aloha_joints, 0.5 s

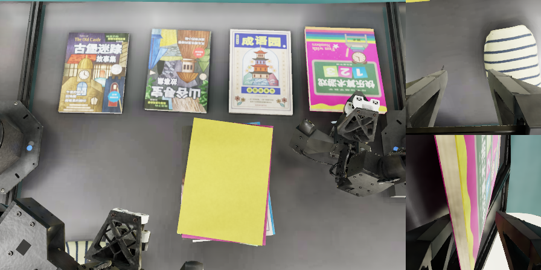R joints 21 18 58 129 -74 -104, 104 -304 54, 88 -22 -41, 41 -7 91, 34. L joints -35 10 -7 7 88 -24, -211 115 228, 12 -7 -99, -97 19 -13, 37. Camera -169 0 809, 25 2 -97, 2 -100 -2
[-0.611, 0.180, -0.131, 0.130, 1.537, -0.414, 0.60, 0.359, 0.311, 1.013, 2.254, -1.291, -1.818, 0.56]

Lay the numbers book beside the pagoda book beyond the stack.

[-0.578, 0.238, -0.209, 0.125, 1.561, -0.387, 0.59, 0.389, 0.250, 1.040, 2.327, -1.182, -1.819, 0.99]
